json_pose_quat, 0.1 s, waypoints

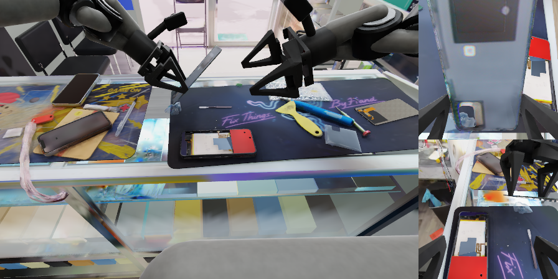R 415 -25 157, -2 90 -43, 100 3 3, 88. L 491 117 96, -7 -71 -70, -96 -13 23, 71. Base. Camera 65 62 356, 68 -1 -73, -2 -100 0
{"right": {"position": [0.415, -0.025, 0.157], "rotation": [0.376, -0.582, -0.613, -0.380], "gripper": 0.088}, "left": {"position": [0.491, 0.117, 0.096], "rotation": [0.325, 0.724, -0.573, 0.206], "gripper": 0.071}, "base": [0.000, 0.000, 0.000]}

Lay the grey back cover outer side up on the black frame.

{"right": {"position": [0.424, -0.040, 0.170], "rotation": [0.433, -0.546, -0.568, -0.438], "gripper": 0.090}, "left": {"position": [0.477, 0.098, 0.109], "rotation": [0.376, 0.677, -0.566, 0.285], "gripper": 0.065}, "base": [0.000, 0.000, 0.002]}
